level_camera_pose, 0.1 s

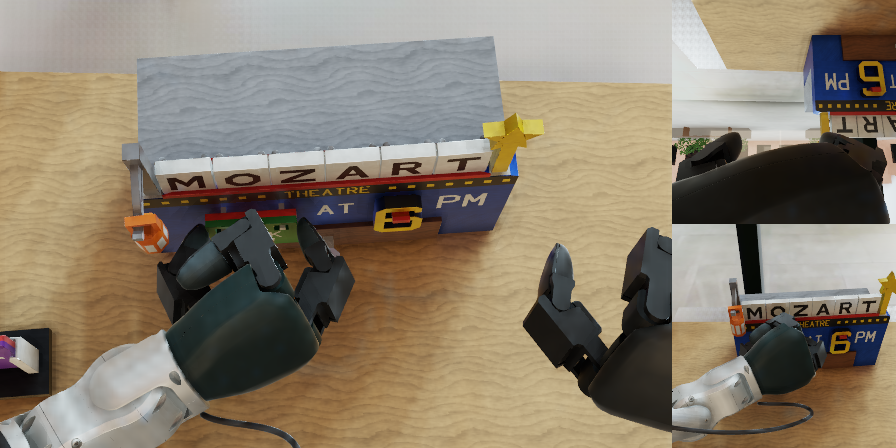R 178 633 179, -7 56 82, -100 -1 -8, 70, tips -30 36 126, -32 116 125, -58 39 54. L -52 706 216, -5 47 88, 100 -1 7, 60, tips 17 43 128, 18 110 127, 46 35 50. Camera 880, 0 95 31, 100 0 0
R544658295493556582400499492070t500500500i500500500m500500500 L487676304495547588600499507060t500500500i500500500m500500500

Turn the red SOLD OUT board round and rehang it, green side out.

R544658295493556582400499492076t500501500i500499500 L487677305495547588600499507052t500499500i500501500
